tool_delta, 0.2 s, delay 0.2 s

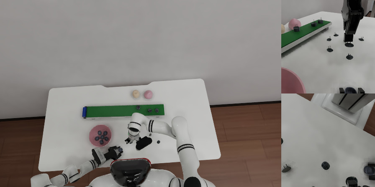R -73 1207 195, -12 99 -9, -83 -15 -54, 1. L -154 1279 144, 69 56 45, 55 0 -84, 31. Camera 1296, -1 92 40, 100 1 0

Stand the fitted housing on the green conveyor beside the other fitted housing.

R488530502500500498499 L503499500500504500486
